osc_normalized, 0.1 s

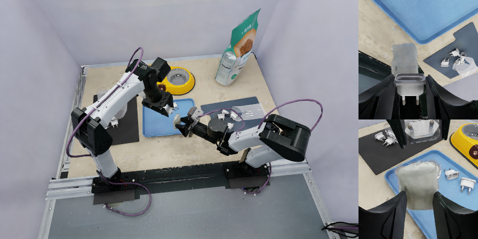R 212 -10 140, 59 81 -3, 81 -59 1, 34. L 247 31 201, 8 -16 -98, 81 -57 16, 38. Camera -190 12 889, 49 -3 -87, -10 -99 -2

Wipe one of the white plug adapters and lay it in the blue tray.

[0.000, 0.000, 0.000, 0.000, 0.000, 0.000, 1.00, -0.001, 0.002, 0.001, 0.000, 0.000, 0.000, 1.00]
